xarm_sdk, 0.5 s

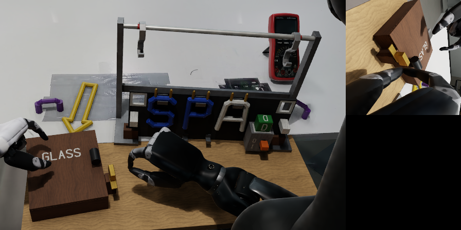R 381 150 81, 19 82 -54, 32 47 82, 0, tips -6 97 165, -5 126 173, -16 96 119, -34 97 119, -51 98 109. L 431 304 84, 21 -59 -78, 98 12 17, 49, tips -14 86 171, -16 155 177, 1 103 122, 22 107 121, 38 110 118. Camera -115 202 719, 70 -17 -70, -14 -98 10
right.set_servo_cartesian([380.5, 149.7, 80.7, 123.5, -9.5, 160.4])
right.set_gripper_position(0)
right.move_thumb(-5.5, 97.2, 165.1)
right.move_index(-5.5, 126.5, 173.0)
right.move_middle(-16.3, 96.5, 119.1)
right.move_ring(-33.9, 97.2, 118.7)
right.move_little(-50.7, 97.6, 108.6)
left.set_servo_cartesian([430.9, 303.6, 84.2, 167.7, 37.0, 89.7])
left.set_gripper_position(435)
left.move_thumb(-14.5, 85.6, 171.2)
left.move_index(-15.5, 155.1, 177.4)
left.move_middle(1.1, 103.3, 121.7)
left.move_ring(21.8, 106.7, 120.8)
left.move_little(37.6, 109.6, 117.6)

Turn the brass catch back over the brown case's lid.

right.set_servo_cartesian([382.8, 175.2, 67.9, 123.5, -9.3, 160.7])
left.set_gripper_position(494)
left.move_thumb(-14.4, 86.2, 171.1)
left.move_index(-15.5, 154.4, 177.4)
